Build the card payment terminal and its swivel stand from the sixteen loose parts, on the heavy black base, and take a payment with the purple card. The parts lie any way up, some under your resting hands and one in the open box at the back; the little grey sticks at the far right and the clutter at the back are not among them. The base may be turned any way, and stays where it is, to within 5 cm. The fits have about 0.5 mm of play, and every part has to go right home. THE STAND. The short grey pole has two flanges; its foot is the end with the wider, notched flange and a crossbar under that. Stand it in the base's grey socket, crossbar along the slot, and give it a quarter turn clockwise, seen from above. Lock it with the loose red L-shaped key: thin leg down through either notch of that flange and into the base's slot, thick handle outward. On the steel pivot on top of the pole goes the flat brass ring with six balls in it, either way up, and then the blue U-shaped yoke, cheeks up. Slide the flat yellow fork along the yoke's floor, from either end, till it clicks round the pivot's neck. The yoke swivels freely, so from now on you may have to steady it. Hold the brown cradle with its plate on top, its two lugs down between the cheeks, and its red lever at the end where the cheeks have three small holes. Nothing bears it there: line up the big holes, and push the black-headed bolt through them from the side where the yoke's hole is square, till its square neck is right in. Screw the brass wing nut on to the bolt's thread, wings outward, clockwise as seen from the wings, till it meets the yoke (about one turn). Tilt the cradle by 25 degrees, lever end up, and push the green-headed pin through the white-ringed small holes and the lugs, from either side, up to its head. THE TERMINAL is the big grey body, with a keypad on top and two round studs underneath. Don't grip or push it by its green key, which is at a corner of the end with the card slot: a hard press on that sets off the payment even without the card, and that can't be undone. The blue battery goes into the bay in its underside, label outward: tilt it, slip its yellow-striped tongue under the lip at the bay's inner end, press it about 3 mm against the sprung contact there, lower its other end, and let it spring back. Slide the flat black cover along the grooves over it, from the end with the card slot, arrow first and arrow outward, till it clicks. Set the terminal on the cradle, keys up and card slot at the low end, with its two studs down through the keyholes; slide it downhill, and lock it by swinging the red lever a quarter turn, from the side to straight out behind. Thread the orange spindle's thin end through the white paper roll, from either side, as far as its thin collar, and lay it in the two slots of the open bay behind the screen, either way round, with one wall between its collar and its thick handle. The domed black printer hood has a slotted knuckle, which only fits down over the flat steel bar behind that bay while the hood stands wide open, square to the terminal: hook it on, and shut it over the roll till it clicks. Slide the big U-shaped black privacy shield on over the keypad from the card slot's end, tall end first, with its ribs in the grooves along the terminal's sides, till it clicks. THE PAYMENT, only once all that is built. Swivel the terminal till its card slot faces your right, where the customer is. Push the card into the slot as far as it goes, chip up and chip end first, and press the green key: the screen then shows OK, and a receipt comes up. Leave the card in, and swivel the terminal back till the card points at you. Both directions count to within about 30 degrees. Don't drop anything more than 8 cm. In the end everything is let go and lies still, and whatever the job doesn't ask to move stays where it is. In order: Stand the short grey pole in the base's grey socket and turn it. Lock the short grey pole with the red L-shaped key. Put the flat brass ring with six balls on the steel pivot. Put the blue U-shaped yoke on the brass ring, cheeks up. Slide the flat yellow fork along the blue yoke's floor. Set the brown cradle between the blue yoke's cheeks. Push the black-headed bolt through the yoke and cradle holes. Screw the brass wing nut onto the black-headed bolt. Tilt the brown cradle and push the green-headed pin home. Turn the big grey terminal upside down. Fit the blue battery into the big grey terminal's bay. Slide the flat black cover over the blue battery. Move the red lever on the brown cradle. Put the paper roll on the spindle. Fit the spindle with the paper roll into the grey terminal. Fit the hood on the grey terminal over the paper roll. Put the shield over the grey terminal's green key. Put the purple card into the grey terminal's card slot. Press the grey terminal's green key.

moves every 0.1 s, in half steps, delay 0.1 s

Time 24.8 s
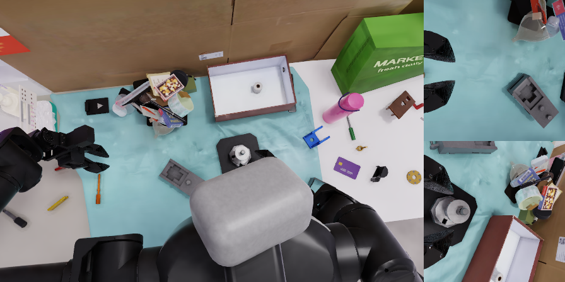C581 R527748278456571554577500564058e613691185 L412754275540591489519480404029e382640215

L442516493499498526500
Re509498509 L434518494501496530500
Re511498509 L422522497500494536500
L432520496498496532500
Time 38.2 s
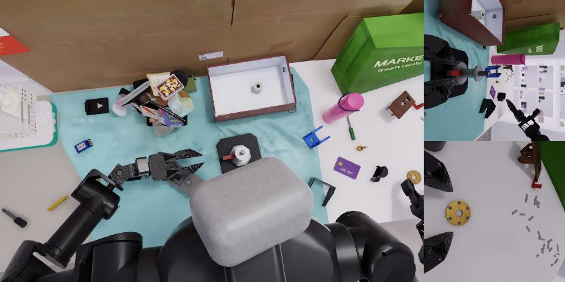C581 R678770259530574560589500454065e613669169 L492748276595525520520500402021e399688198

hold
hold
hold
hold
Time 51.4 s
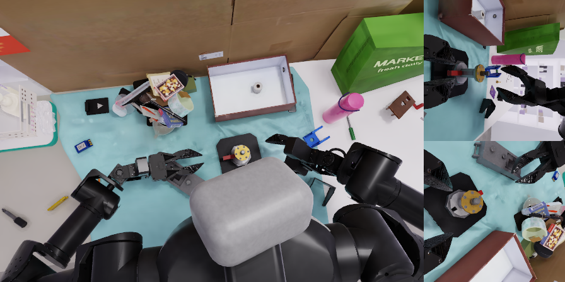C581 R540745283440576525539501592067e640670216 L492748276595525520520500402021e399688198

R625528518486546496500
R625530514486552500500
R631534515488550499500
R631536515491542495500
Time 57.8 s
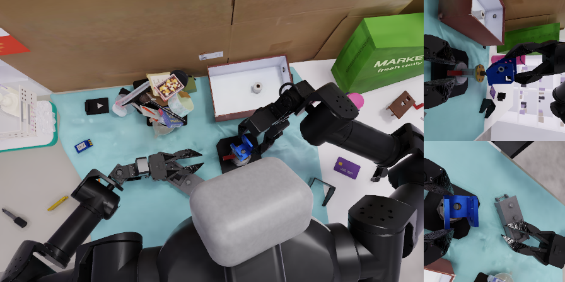C581 R524735286460586467441504581052e621685262 L492748276595525520520500402021e399688198

hold
hold
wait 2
R500502500
R500506500
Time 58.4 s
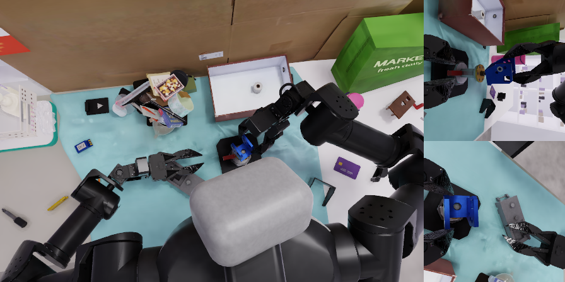C581 R525736286460586467441504581052e621685261 L492748276595525520520500402021e399688198

R500508500
R500506498
R498506498e503488508
R498506498e505488511
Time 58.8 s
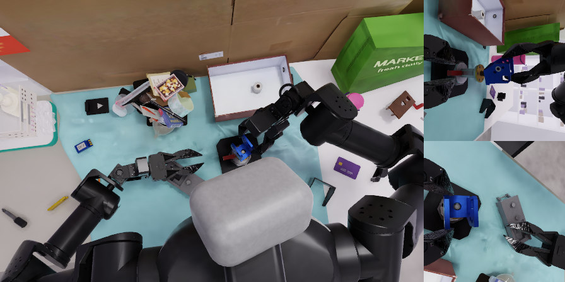C581 R525737286460586467441503581052e621685261 L492748276595525520520500402021e399688198

R502506500
R500504500
R500506500
R500506500
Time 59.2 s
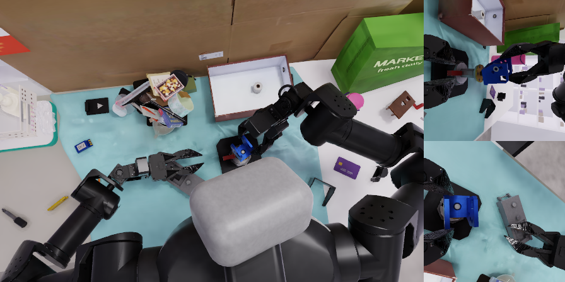C581 R525738286460586467441503581052e622684262 L492748276595525520520500402021e399688198

R500508500
R500506500
R500506500
R500506500e501494506
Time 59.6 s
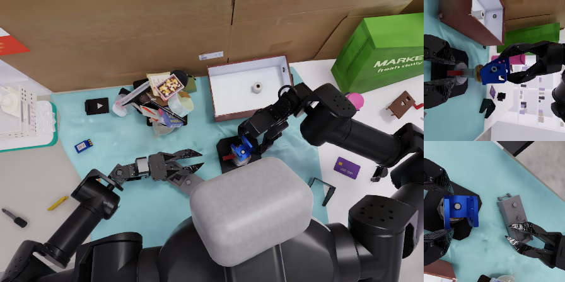C581 R525739286460586467441504581052e622684262 L492748276595525520520500402021e399688198

R500508500e501494506
hold
R500504500
R500506500
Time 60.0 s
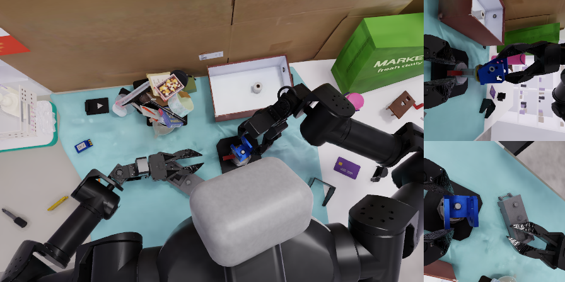C581 R525741286460586467441504581052e622684262 L492748276595525520520500402021e399688198

R500508500
R500506500
R500506500
R498506500
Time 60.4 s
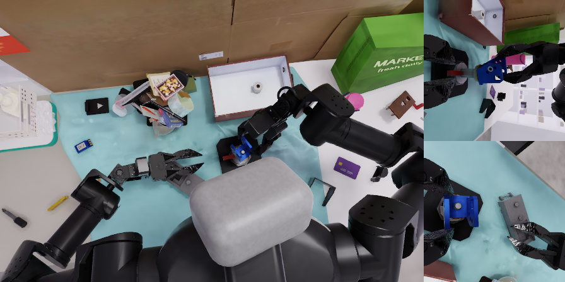C581 R525742286460586467441504581052e622684262 L492748276595525520520500402021e399688198

R500508500
R500500500
hold
R500498500
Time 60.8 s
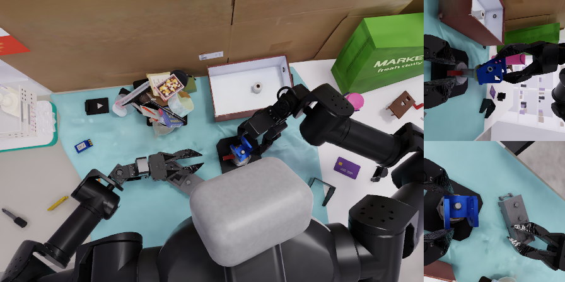C581 R525742286460586467441503581052e622684262 L492748276595525520520500402021e399688198

hold
L467496492498496504500
L435492485495494507500
L400492476490492515500
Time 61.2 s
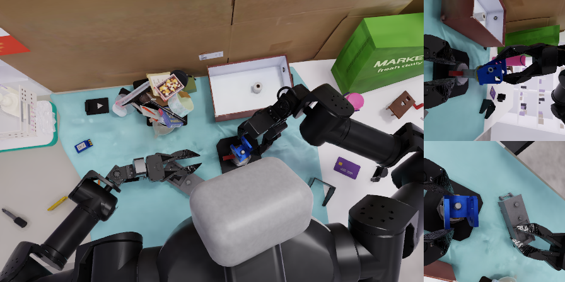C581 R525742286460586467441504581052e622684262 L488747275594526521522499403021e396684198

L384490473488490517500
L377492468488490519500e443364526
L379496464488490519500e449346577
L380498462486492520500
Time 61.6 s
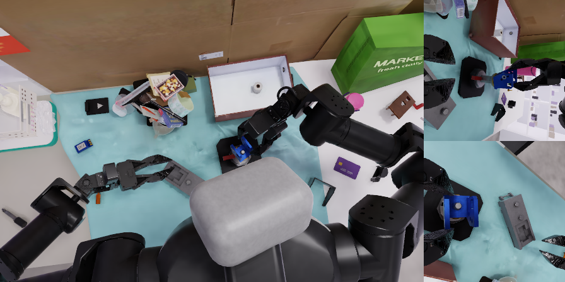C581 R525742286460586467441504581052e622684262 L466744272589537528531495405021e386661202

L371508453481492526500
L375512451481492526500e510388624
L375512451481490526500e518416593
L377516450479492528500
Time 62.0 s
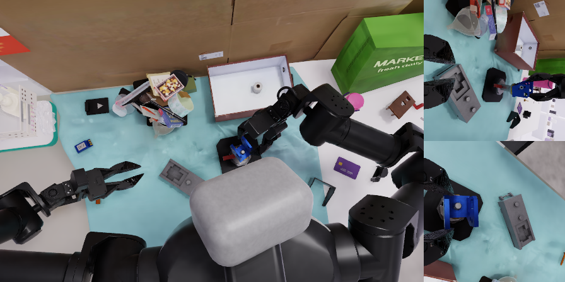C581 R525742286460586467441504581052e622684262 L442744266580552530540492409021e383636222

L374512455479490528500
L373510463480490530500
L374512461482490530500
L376514460482490532500e511464505
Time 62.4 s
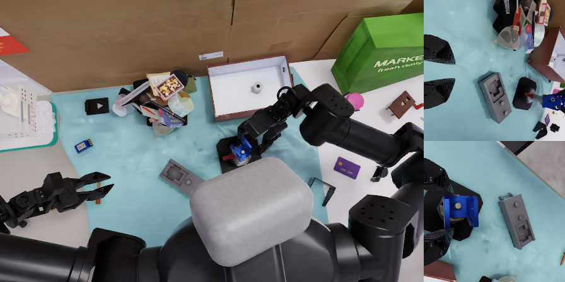C581 R525742286460586467441504581052e622684262 L417746258566570527549488414021e387625231

L376514460480490532500e510468503
L375516464482492534500
L376520462482494536500
L380526460480494536500
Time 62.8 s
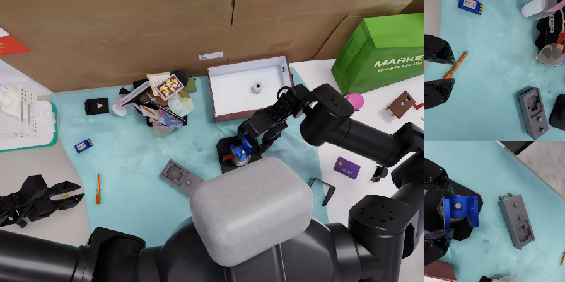C581 R525742286460586467441504581052e622684262 L393750250546586521557489419021e389620233

L382530456480494538500
L388540455479496540500e506500515
L394548456479498542500e504508517
L425556465482500538500
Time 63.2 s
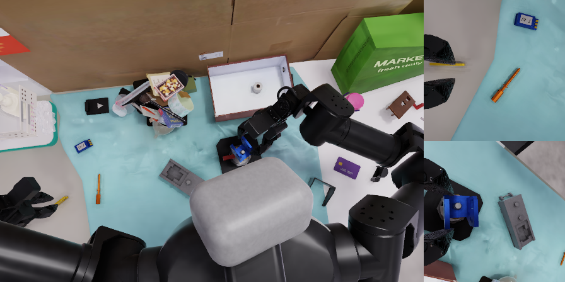C581 R525742286460586467441504581052e622684262 L368757241519598509563495422021e390619237

L453560468484502534500
L486538484490502517500
L505514494
hold
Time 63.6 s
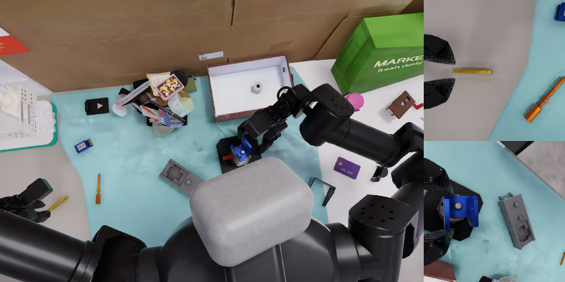C581 R525742286460586467441504581052e622684262 L360766236500600500563500422021e391623241

hold
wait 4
L500514500
L500528502
L502536502
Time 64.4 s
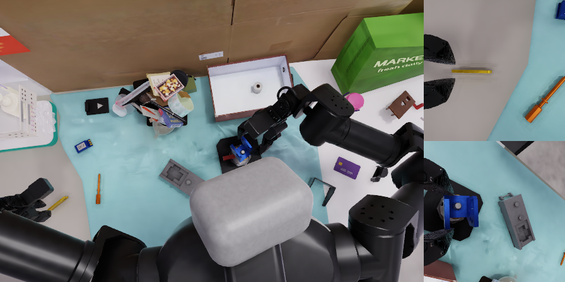C581 R525742286460586467441504581052e622684262 L360768236500600499563499422021e391624241

L502536502
L502536500
L500536500
L500522502502502500478
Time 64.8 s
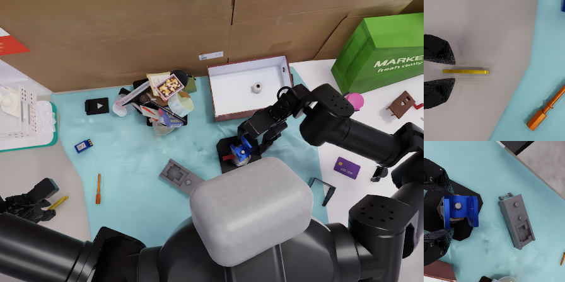C581 R525742286460586467441504581052e622684262 L360775236500600499563499422021e389629240

L500508502500502500478
L500500500500500500485
L500500500500500500495e497498492
L500500500500500500495
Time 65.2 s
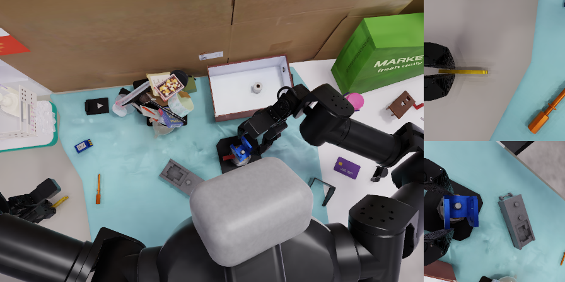C581 R525742286460586467441504581052e622684262 L360777236500600499562499422006e388631239

L500500502500500500495
hold
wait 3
L504466498
L508434497500500498495
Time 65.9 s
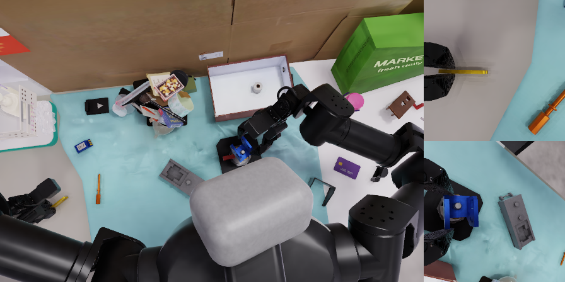C581 R525742286460586467441504581052e622684262 L360776236500600499562499422006e388630239

L544430483499496490495
L583444463496494481495
L610458454495494475495
L614464457493494475495e508460485
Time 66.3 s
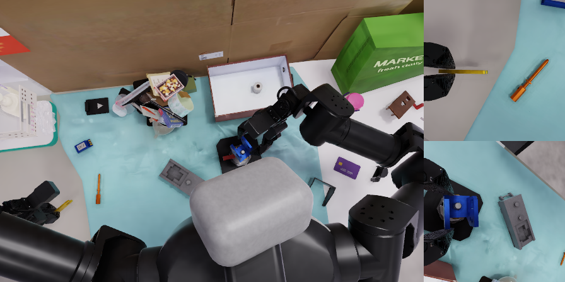C581 R525742286460586467441504581052e622684262 L372764233510600499564493423006e392620241

L613472465493496477495e506466483
L609476476495496477495
L590480486496498481495
L574484490496498483495
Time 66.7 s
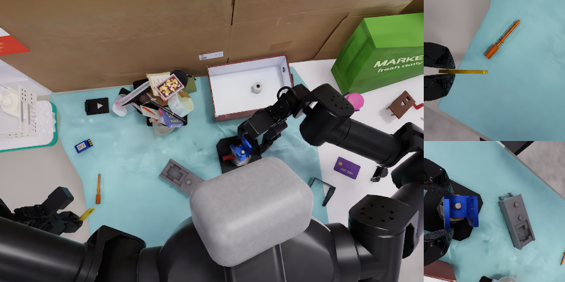C581 R525742286460586467441504581052e622684262 L394759226526596495564479426006e393614239

L581486493496498481495
L599486495497498477495
L617484499497498473495
L625482500497496470495e490504481
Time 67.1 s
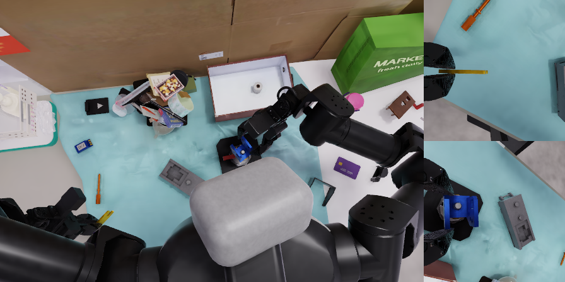C581 R525742286460586467441504581052e622684262 L412756225539592492561468428006e394613240

L631482503498492468495e483512472
L630484511498488468495
L631486517500486466495
L629486515500482464495
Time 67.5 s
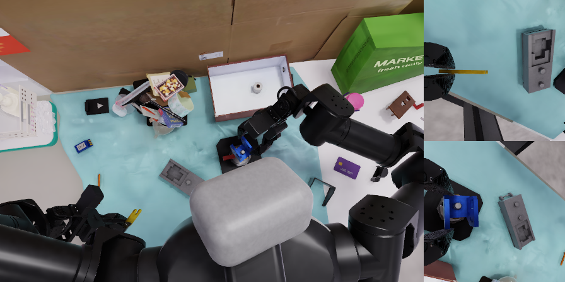C581 R525742286460586467441504581052e622684262 L437753226559581494557453432006e391617236

L631486517498476462495
L630486521498474462495
L626488526496470461495e467586422
L624488528494464461495e472598406
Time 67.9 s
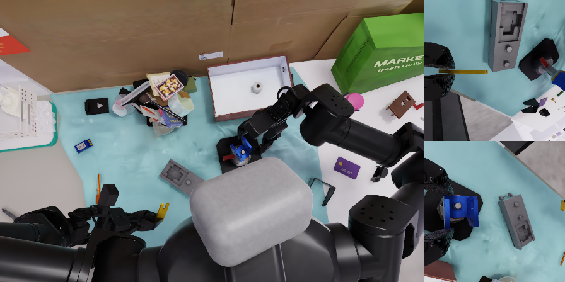C581 R525742286460586467441504581052e622684262 L462750230578563505554438442006e385630226

L617488534494460461495
L611488533492460461495
L607490534490462463495
L606490540490462463495
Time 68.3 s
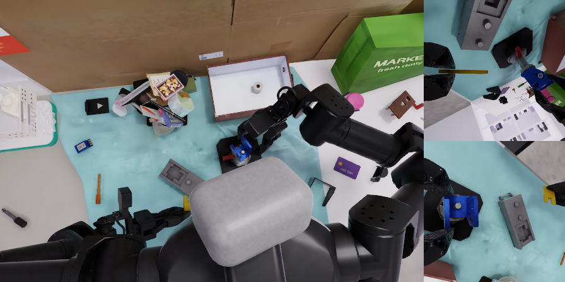C581 R525742286460586467441504581052e622684262 L485748235588542525548422460006e383650207

L598490541490466467495
L588492540489470471495
L576494539491476473495
L571496534491480475495
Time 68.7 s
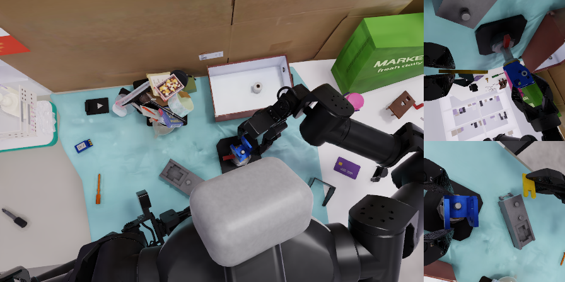C581 R525742286460586467441504581052e622684262 L504747243587525542537410477006e392671187

L585496546489478471495
L602496558486476466495e607602446
L609496569484478464495e619604461
L602500578486480464495
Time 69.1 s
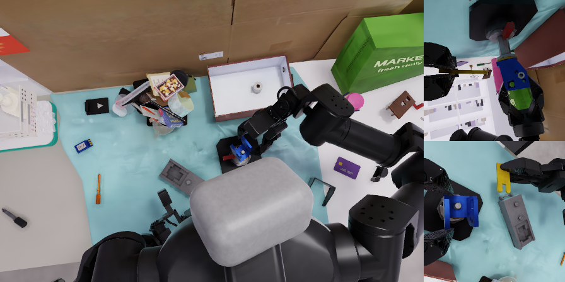C581 R525742286460586467441504581052e622684262 L521747252584511554519402491006e409688178

L589500571489486471495
L580500557489490475495
L545500533495494487495
L519498512e524512499
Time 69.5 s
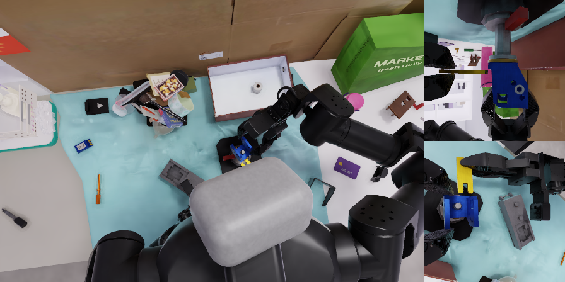C581 R525742286460586467441504581052e622684262 L537747264579501561501400500006e427702177

hold
hold
hold
hold
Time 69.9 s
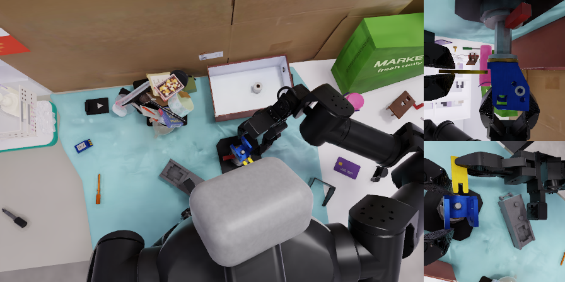C581 R525742286460586467441504581052e622684262 L538747265579500562500400500006e429704177

R500502500 L501500508502504498495
L496500518504508496495
L487502527
L483504528
L490502515
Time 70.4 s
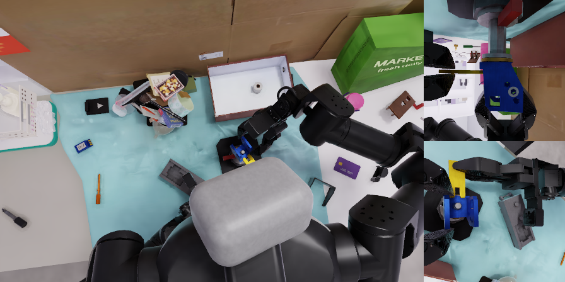C581 R525742286460586467441504581052e622684262 L537747268581498559499400498006e428705181

L495500507
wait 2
L498500504
L495500506
L495500506
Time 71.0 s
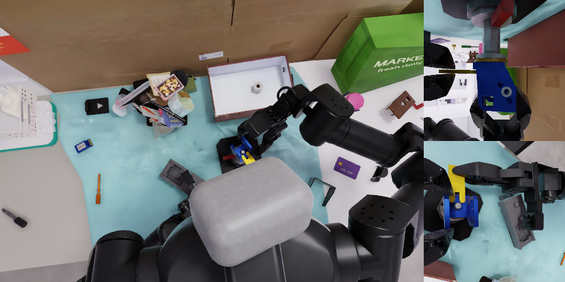C581 R525742286460586467441504581052e622684262 L536747270581498559499400498006e428705182

L495500506
L495500506
L495500507
L495500509
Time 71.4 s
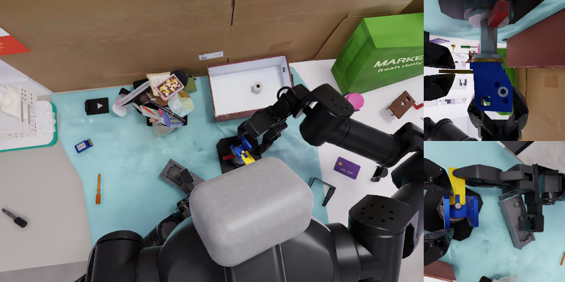C581 R525742286460586467441504581052e622684262 L535748270581498559499400498006e427705182

L493498509
L493498509
L493498509
L495498507
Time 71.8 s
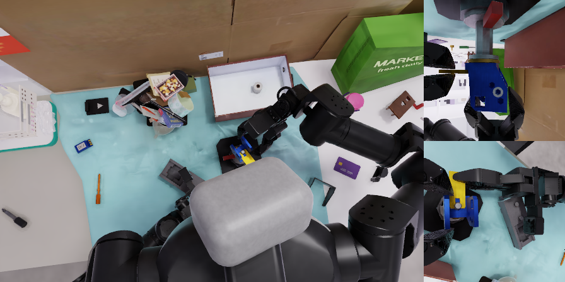C581 R525742286460586467441504581052e622684262 L534748272581498559499400498006e427705183

L495498507
L495498507
L495498509
L493498511
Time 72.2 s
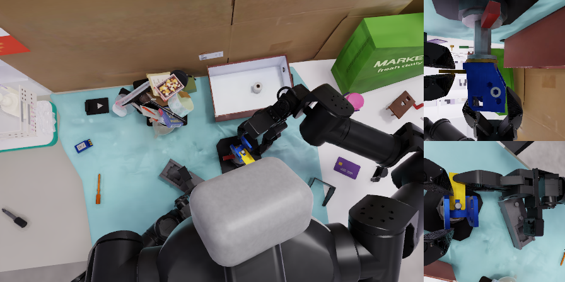C581 R525742286460586467441504581052e622684262 L534748272581498558499400499006e426705184

L492498513
L490498515
L490498513
L495498507
